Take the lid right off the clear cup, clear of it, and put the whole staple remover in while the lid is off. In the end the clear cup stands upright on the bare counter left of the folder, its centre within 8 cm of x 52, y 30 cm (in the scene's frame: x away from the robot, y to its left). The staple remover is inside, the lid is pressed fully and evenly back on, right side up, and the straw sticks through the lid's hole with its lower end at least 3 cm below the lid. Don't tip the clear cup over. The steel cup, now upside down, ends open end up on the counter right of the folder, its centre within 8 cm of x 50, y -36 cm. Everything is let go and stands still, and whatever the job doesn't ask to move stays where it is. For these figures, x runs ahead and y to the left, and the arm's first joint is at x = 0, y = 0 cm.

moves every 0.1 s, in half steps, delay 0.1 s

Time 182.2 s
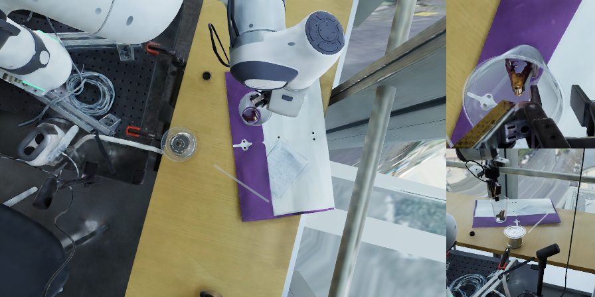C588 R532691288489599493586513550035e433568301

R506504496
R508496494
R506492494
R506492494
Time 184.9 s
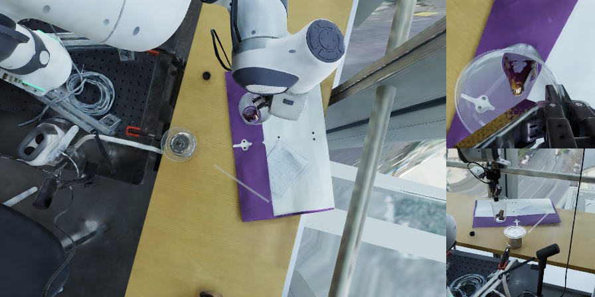C588 R533691287490599495586511550006e434570300

R496498500498500500495
R496498500498500500495
R496498500
R496500500
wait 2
R496480500
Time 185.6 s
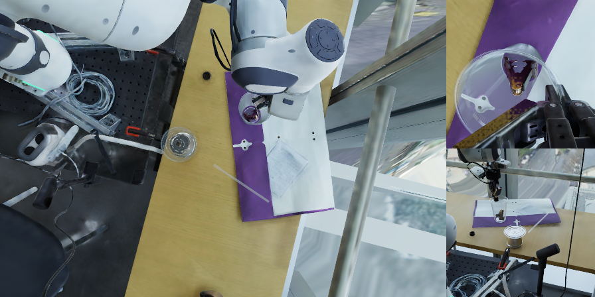C588 R533691287491599495586511550006e433569300

R496460500
R495440522
R492426542
R486440586
R481458619500506506495
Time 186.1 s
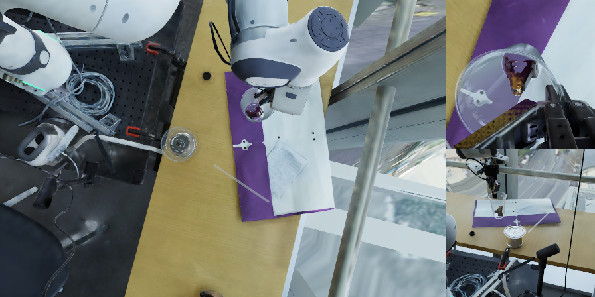C588 R534683291493600494585509552006e431567302

R476478643500508506495
R476492653500508506495
R476496651500510506495
R478496645500510506495
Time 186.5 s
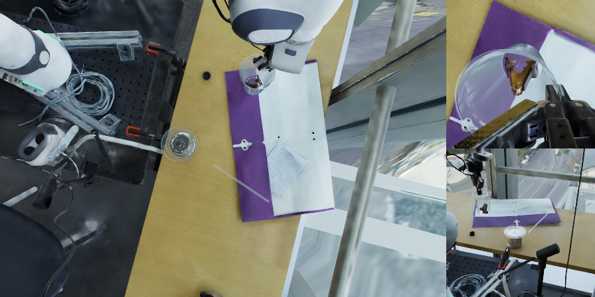C588 R532682317492600495586509551006e430564310

R480494643500510504495
R482492641498510504495
R482492631498510504495
R485494621498510504495
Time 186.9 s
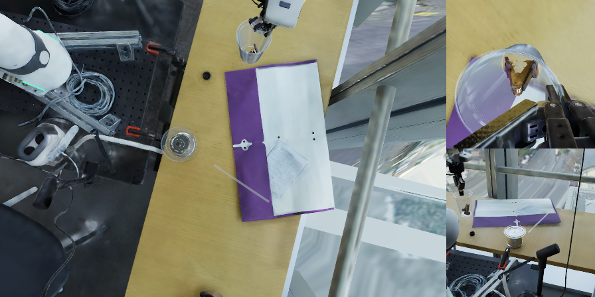C588 R530682337492600495586509549006e430564316

R488512588498510506495
R494528556498508506495
R501544524500508506495
R506556506500506506495
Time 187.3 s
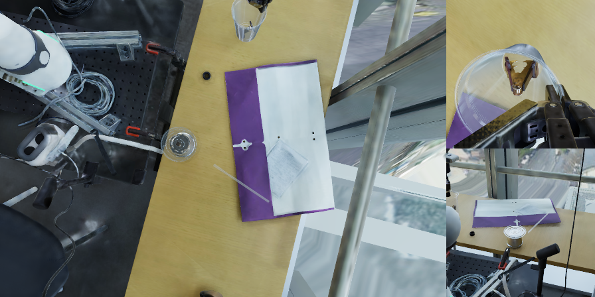C588 R528684349491599495587510548006e431565320

R512550499500506504495
R516542499500506500495
R520530497498506500495
R520524497498506500495
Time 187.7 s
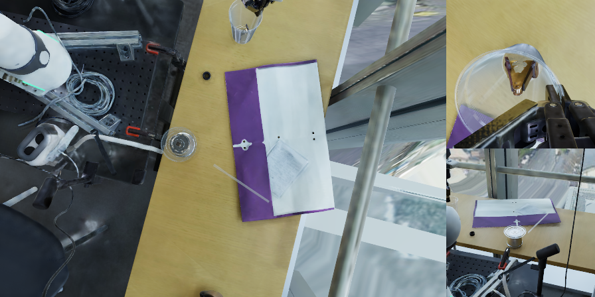C588 R526691350489599496587511548006e434567320

R520516497
R520510497
R520508497
R520508497
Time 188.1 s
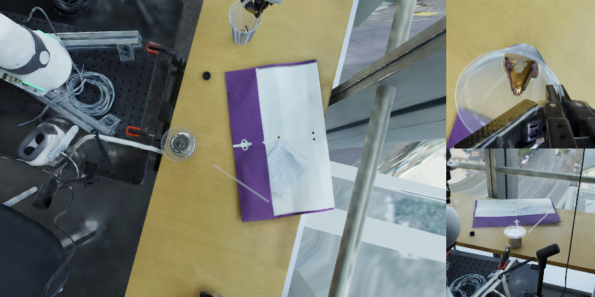C588 R527692350489599496587511548006e434568320

R520508497496504498525
R520508497496504498525
R520508497496504498523
R518508497496504498513
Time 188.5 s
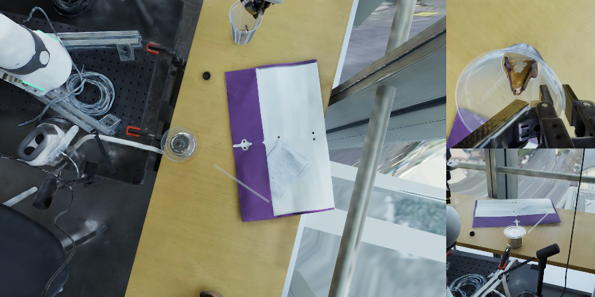C588 R527692350489599496587511548027e434568320

R518508497
R516508497
R516506497
R514504497
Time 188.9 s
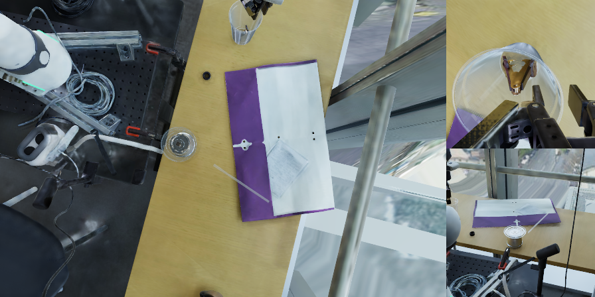C588 R528692349490599496588511547031e435568321

R512504499
R510504498
R508502498
R508502498
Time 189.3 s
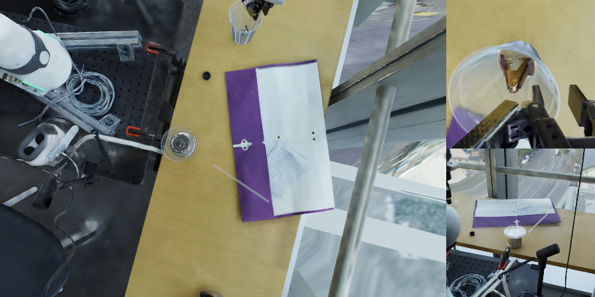C588 R528692349490599495588511546031e435569321

R506502498
R506502498
R506502498
R506502498
R506502498
R506502500
R504502500
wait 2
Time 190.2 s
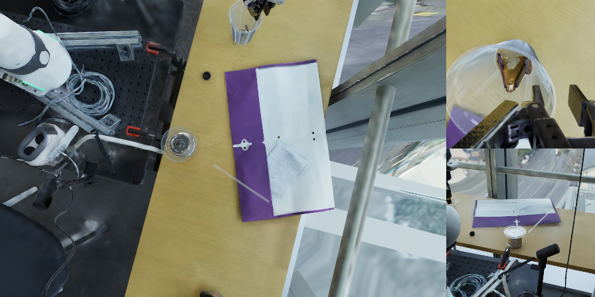C588 R529693350491599495588511546031e435569321

hold
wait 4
R496478498
R498458500
R494428496500496502500
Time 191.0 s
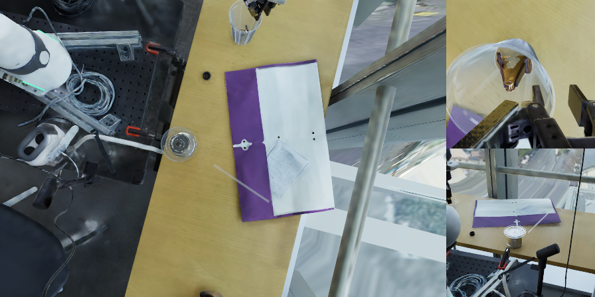C588 R530692349490599494588511546031e435569321

R490402494500490502500
R475396483498470504505
R463402474498452508505
R446424458494424510500
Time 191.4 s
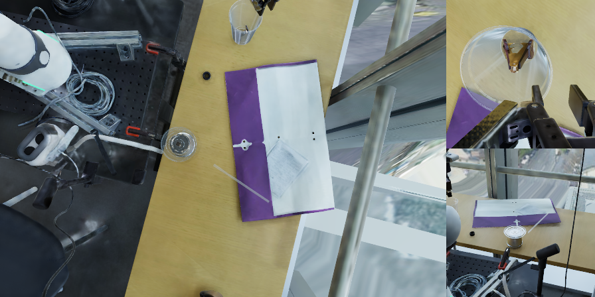C588 R530679347490599491584513553036e431565321

R432444441491404514500
R421462427489388518500
R411470418487380521500
R407474416489374526500
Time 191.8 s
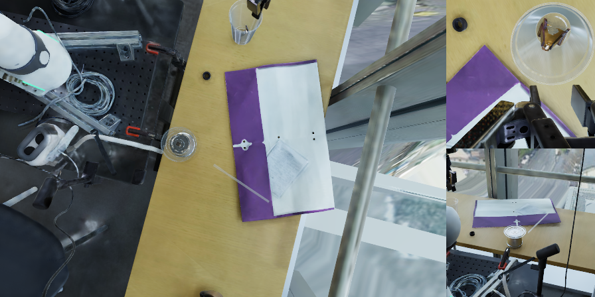C588 R524673338490597480548523585036e425559320

R405474416489372530500
R405476418489372534500
R407478420489372536500
R409482420488372538500
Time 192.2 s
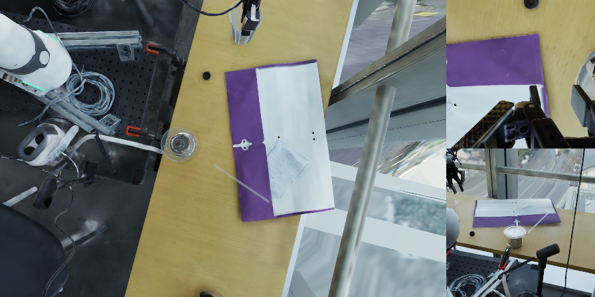C588 R513670326490594466486532594036e417553318

R411484422490372540500
R413488422492374544500
R413490424492374548500
R415494424492376550500
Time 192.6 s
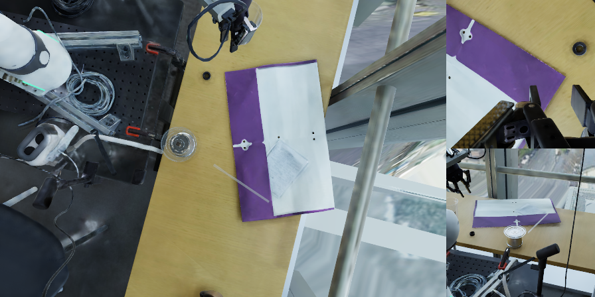C588 R503669314492589455428526565036e408548317

R417496426492376552500
R417500428492378556500
R419502429492378558500
R419504429493380560500
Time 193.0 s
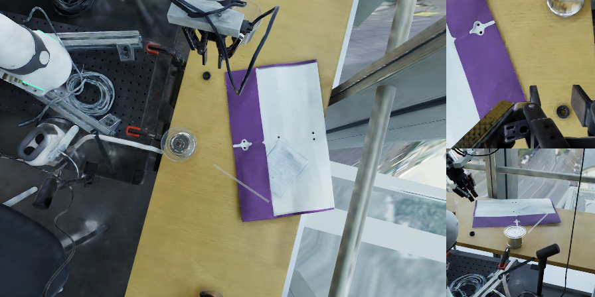C588 R494669302496585447401502512036e400545317

R421508429493382562500
R421512427495384566500
R421514429495386566500
R421520431495386568500
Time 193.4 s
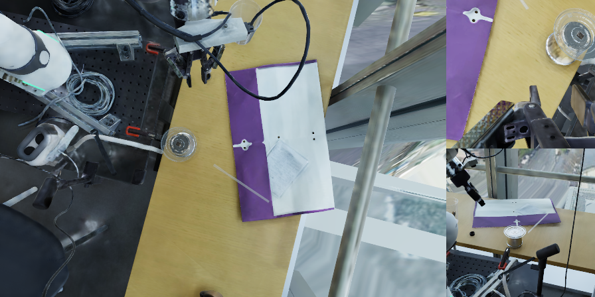C588 R484671291499581441414469459036e393543317

R421524433495386570500
R423528435497390570500
R424532439497394570500
R434530451499410560500
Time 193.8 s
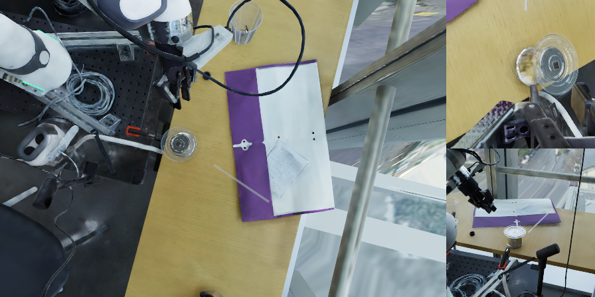C588 R475675279502578437463442427036e389541317

R444526462502422552500
R457518478502442536500
R466512489505456526500
R476506499505472514500
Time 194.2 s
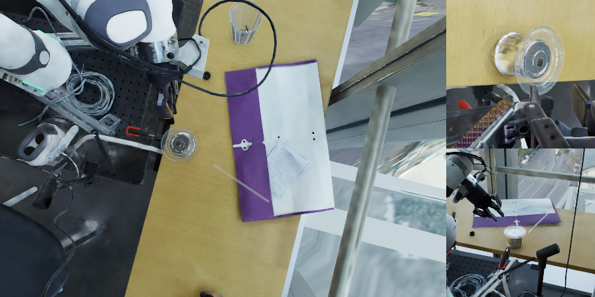C588 R469678273503577436501436423036e387541316

R482504505506482508500
R486502509506488502500
R486502509506490502500
R486504509508492502500
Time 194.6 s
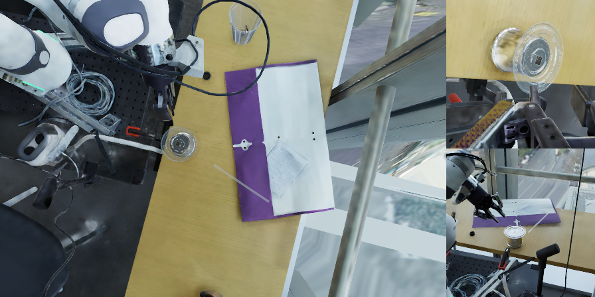C588 R469678272504577436505436423036e387541316

R486504509508492500500
R486504509508492500500
R486504509508492500500
R484502509506492500500
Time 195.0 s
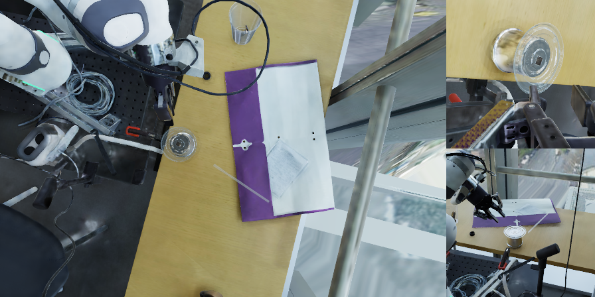C588 R469678273504577436505436423036e386541316

R484502507506492500500
R484502507506492500500
R486502509508494500500
R486504509508494500500
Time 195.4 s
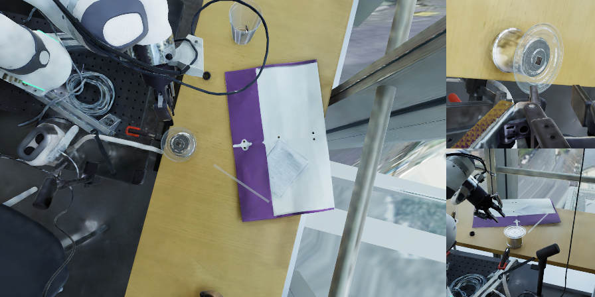C588 R469678273504577436505436423036e387541316

R486504509508494500500
R486512511496494500500
R487520513484494499500
R489532518464494498500
R491546526452496498500
R497558532446498496500
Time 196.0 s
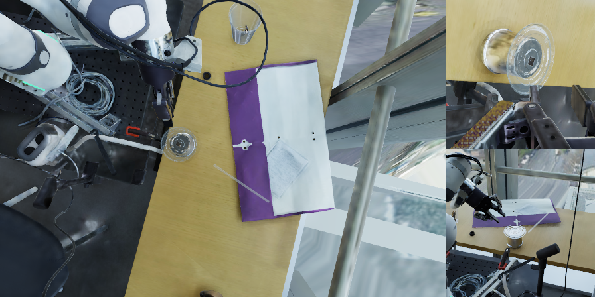C588 R468679272507562422505422438036e395544316

R505564532444498496500
R509568528442498496500
R511572526442500498500
R509580518448500498500
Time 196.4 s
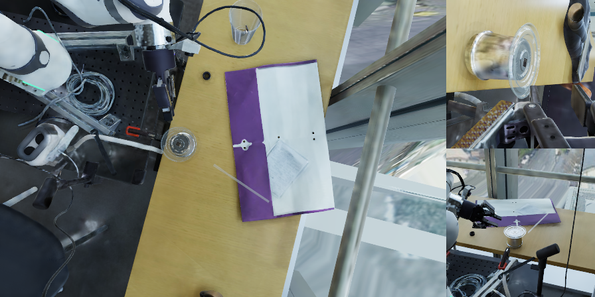C588 R469684275510534407502406466036e415553317

R508586510454502500500
R502582496466502501500
R499572482476502503500
R497552472486502503500
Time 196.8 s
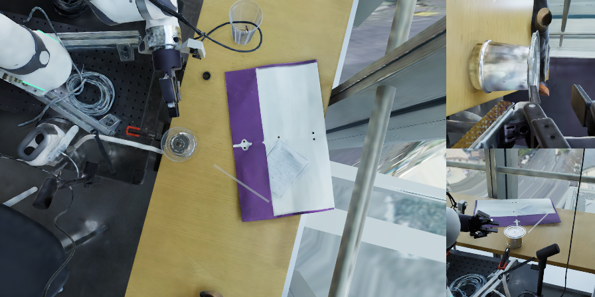C588 R470692276511516402500401483036e432566318

R495532468494502504500
R495516474
R493508480
R491506486
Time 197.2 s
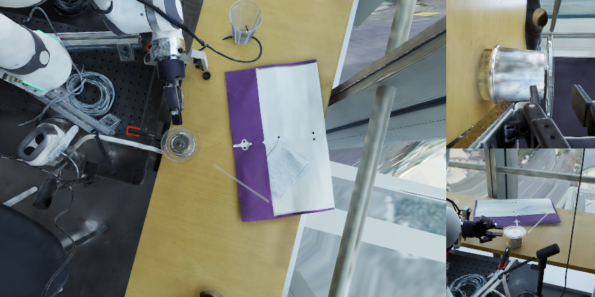C588 R471695271510512401500401488036e438572318

R487508487504502504500
R484508489504502504500
R484510493506502506500
R484510495506502506500
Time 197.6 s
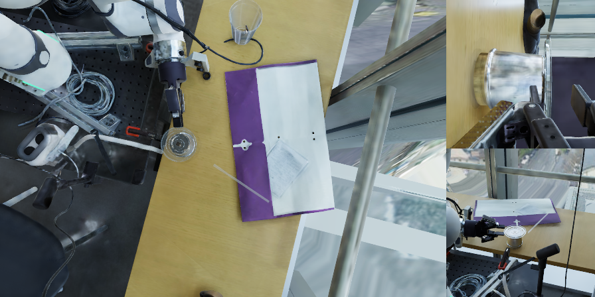C588 R472695270510511401499401489036e438572318

R484510497506502506500
R484510497506502506500
R484510497506502506500
R484510497506502506500
R484510497506502506500
R484510497506502506500
R486510499506500506500
R490508504506500504500
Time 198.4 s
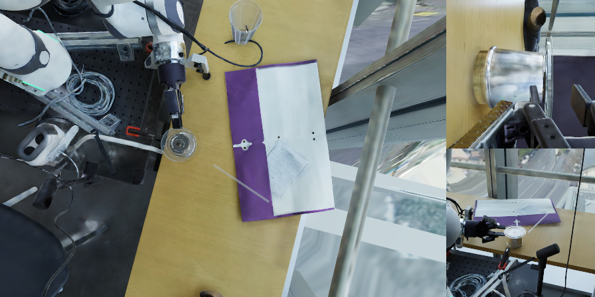C588 R471695269509512401500401488036e438572317

R492506504
R494504504
R494502504
R494502504
R494502504504500504464
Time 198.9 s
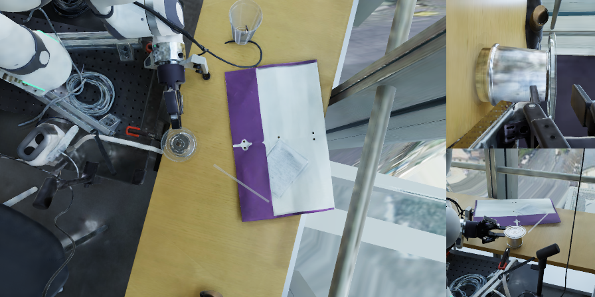C588 R470696269509512401500401487036e438572317

R494502504504500504464
R494502504504500504468
R494502504504500504478
R494502504504500504488
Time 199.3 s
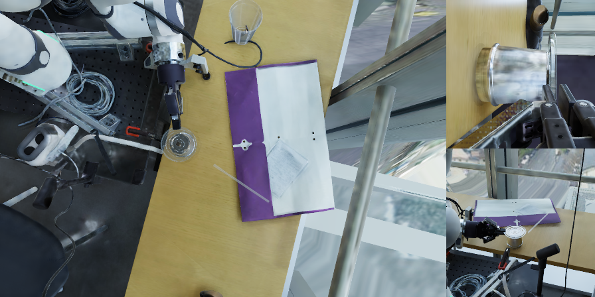C588 R470696269509513401500401487006e438572317

R494502504502498504495
R496502504502500502495
R496502504502500500495
R498502504
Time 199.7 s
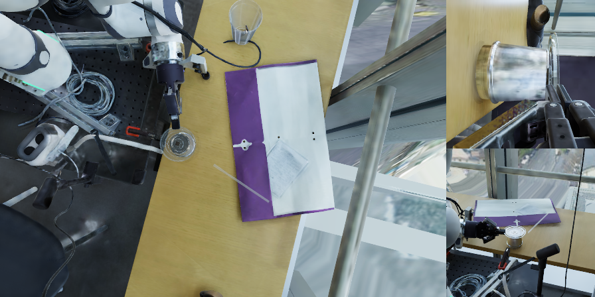C588 R470696269509513401502401487006e437572317

R500502502
hold
hold
R500484502
R500466502
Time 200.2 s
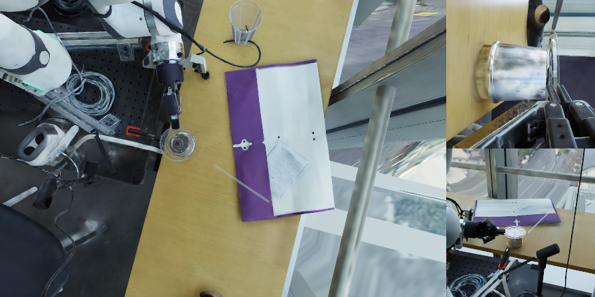C588 R470696269509513401502401487006e437571317

R500454502
R500446502
R500454502
R498466502
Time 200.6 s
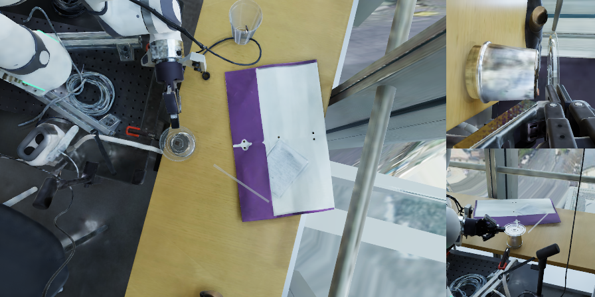C588 R470691269510514402502401486006e434568317

R496478502
R496486502
R496490502
R498490502
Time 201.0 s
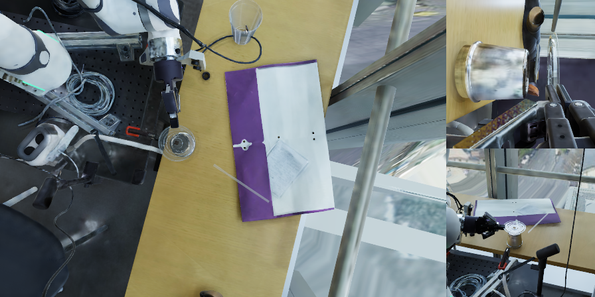C588 R470690269510515402502401486006e432566317

R500490502
R500490502
R502492502
R502494500
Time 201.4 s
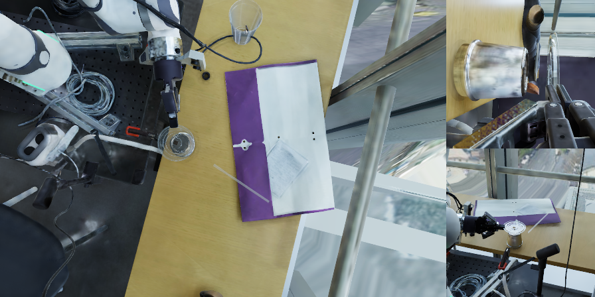C588 R470689269509515402502401485006e432565317

R500496500
R500496500
R500496500
R500496500
R500496500
R502496500
R502496500
R502496500
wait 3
R504476506498500494495
R507456512498500490495
R517426531501504466495
R522402547502506444495
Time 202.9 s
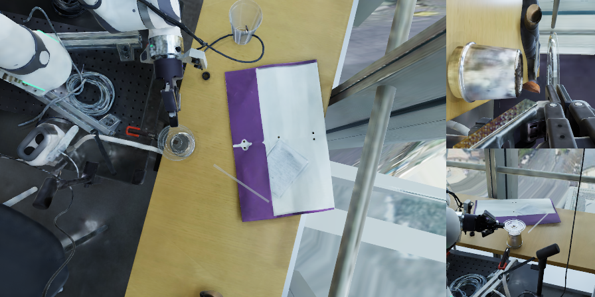C588 R471686271508515401497401485006e429562318

R529404565506508416495
R535412578506510398495
R537436584507512386495
R539454584507514380495
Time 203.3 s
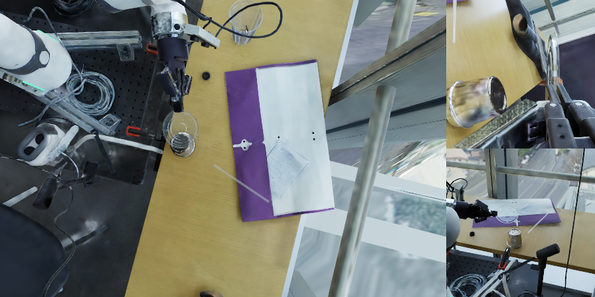C588 R476673281510516402454413482006e422557321

R543470584507516378495
R547478584507518376495
R548484586507518376495
R550492590507518376495
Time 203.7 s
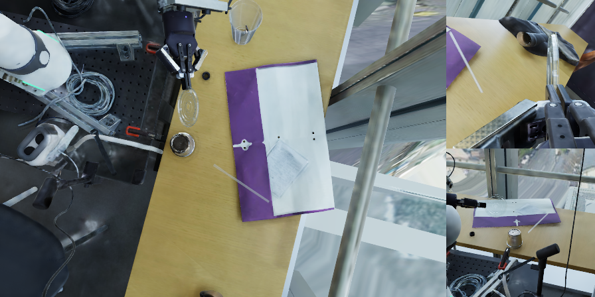C588 R482667293512515402412456483006e420556326

R552500594507518376495
R554506596509518376495
R556510600509520376495
R556512600509520376495
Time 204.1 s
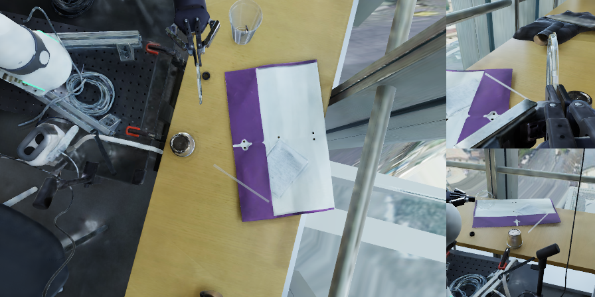C588 R490665307514515402402516489006e423559332

R558512603509520376495
R560514605509520376495
R562516607509520374495
R564516607509522374495
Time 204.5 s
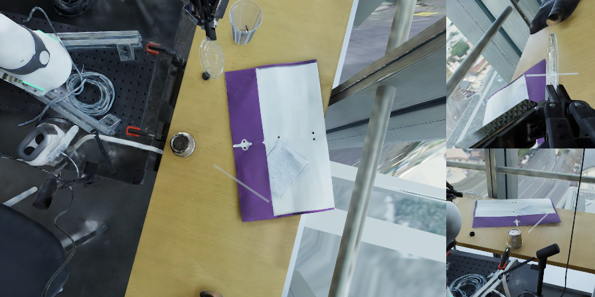C588 R498664323515515402428570500006e427565339

R565518611509522376495
R567518613507522380495
R567522617504518404495
R569526621501516426495
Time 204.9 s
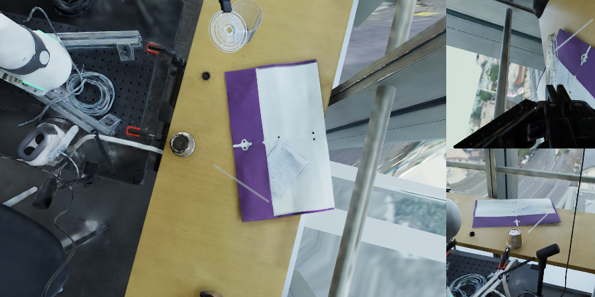C588 R507663340516514402478597510006e431574348

R560544607498512454495
R552560590495510472495
R536582556493510484495
R525594529493508488495
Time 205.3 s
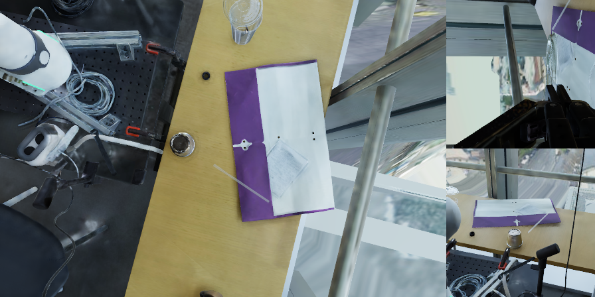C588 R514667355515515402494599514006e435586356

R514590511490508490495
R508576502490506492495
R506550500490506492495
R504528502492504492495
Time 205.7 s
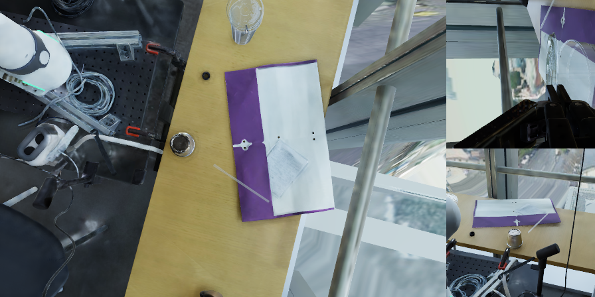C588 R516679356513514402494599513006e438596360

R502514502492502492495
R500508500492502492495
R498508500492502492495
R498508498490502492495
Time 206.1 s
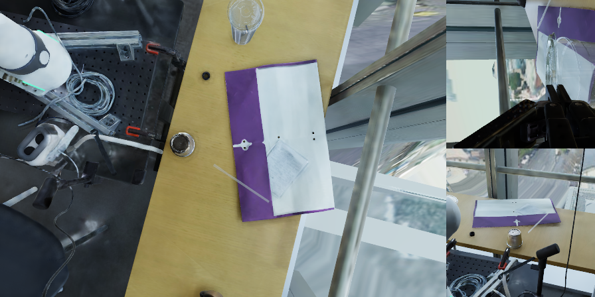C588 R517679356513514402495599514006e438598361

R496508498490502492495
R496510498490502494495
R496510498490502494495
R498510498492502494495
R498510498492502494495
R498510496492502494495
R496512496490502494495
R496512496490502494495
R496512496490502494495
R496512496490502494495
R496510496492502494495
R498510498492500494495
R500508500494500494495
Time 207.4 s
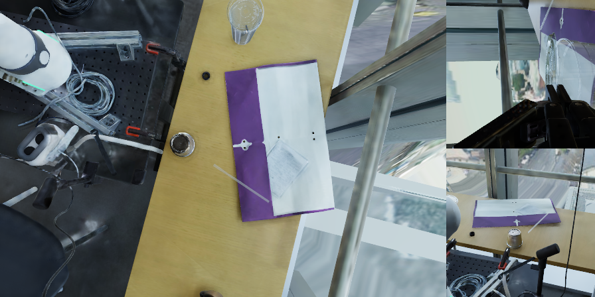C588 R516680356513512402496599512006e438599361

hold
hold
hold
hold
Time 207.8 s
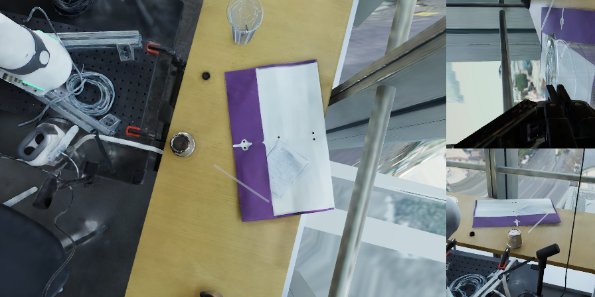C588 R516680356512511401498599511006e438600362

hold
hold
hold
hold
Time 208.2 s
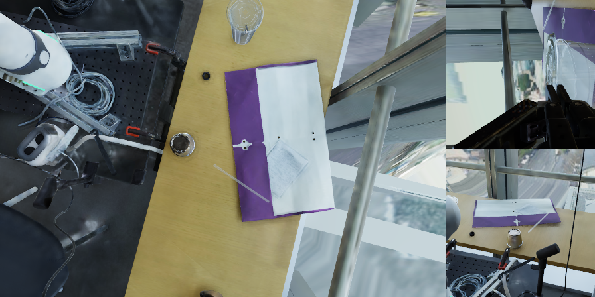C588 R516680356513510401499599510006e438601362

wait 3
R502500496
R502500492
R504504492
R502508492
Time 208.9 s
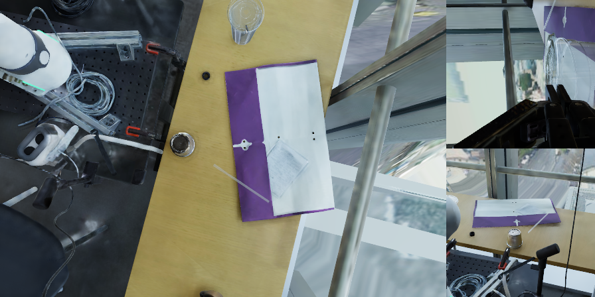C588 R516680355513509401499600509006e438601362

R502514494
R502518496
R502516496
R504512498
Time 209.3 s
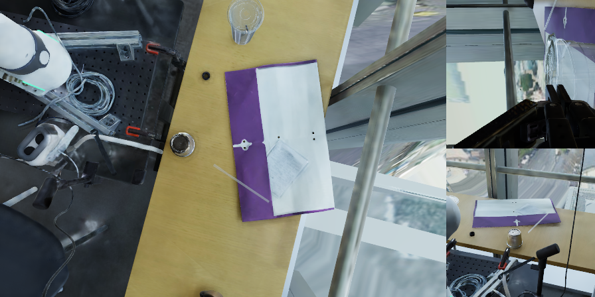C588 R516681355513509401499600509006e438602362

R504508498
R504508500
R504506500
R502508500
R502508500
R502508500
R502506500
R502506500
R502506500
R502506500
R502506500
R502506500
R502506500
R502506500
R502506500
R502506500
R502506500
R502506500
R500504498
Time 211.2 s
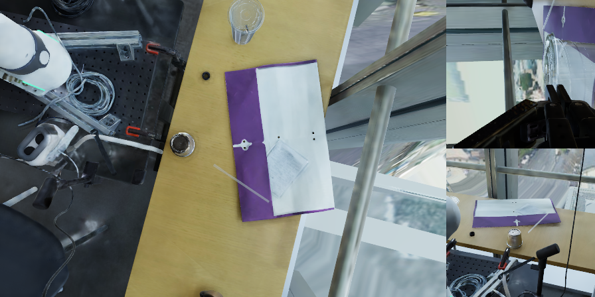C588 R517682355513509401499600509006e438602362

hold
hold
R500502500502500502514
R500502500502500502508
R498502500502500502508
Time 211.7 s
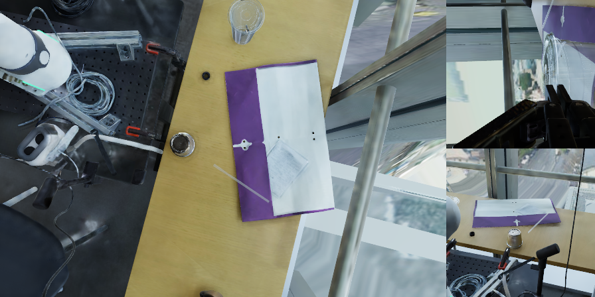C588 R517682355513510401499599510016e438602362

R496500498
R492498496
R492498496
R492498496
R492498496
R492498496
R492498496
R492498496
R492498502
R490498508
R489498516
R489498522
R489492528
